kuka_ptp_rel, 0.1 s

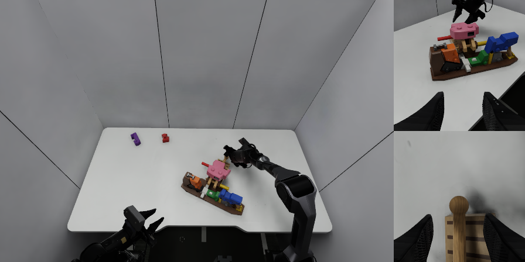R joints 20 118 -77 4 21 54, 466 -133 71, 49 23 -84, -49 -72 -48, 46. L joints -28 10 -16 -19 38 21, 123 184 216, 65 -62 -44, -69 -73 1, 34. Camera -101 59 970, 63 -2 -77, 0 -100 2

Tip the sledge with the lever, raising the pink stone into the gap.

R: PTP_REL {A1 0.04, A2 1.16, A3 -0.73, A4 -0.02, A5 -0.61, A6 0.11}
R: GRIP(46.5)
L: GRIP(34.5)
